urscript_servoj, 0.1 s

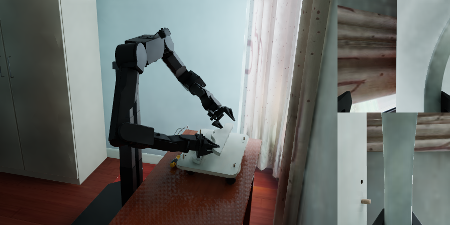R joints -9 36 54 -91 52 -15 23, 523 -146 150, 93 34 -17, 18 0 98, 18. L joints 22 -39 -55 103 -20 -18 -33, 536 123 170, 74 -36 -57, -61 -1 -79, 79. Torso joints 40. Base. Camera 764 -1602 863, -30 89 -34, 95 31 0
servoj([-0.1495, 0.6315, 0.9441, -1.5827, 0.9147, -0.2547, 0.4088]) # right
rq_move(209) # right
servoj([0.3828, -0.6829, -0.9658, 1.8024, -0.3496, -0.3109, -0.5755]) # left
rq_move(53) # left
set_torso([0.040])
set_base([0.000, 0.000, 0.0000])

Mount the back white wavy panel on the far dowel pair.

servoj([-0.1511, 0.6305, 0.9441, -1.5835, 0.9147, -0.2550, 0.4099]) # right
rq_move(255) # right
servoj([0.3248, -0.6911, -0.9841, 1.7940, -0.5179, -0.1628, -0.5145]) # left
rq_move(76) # left
set_base([0.000, 0.000, 0.0005])
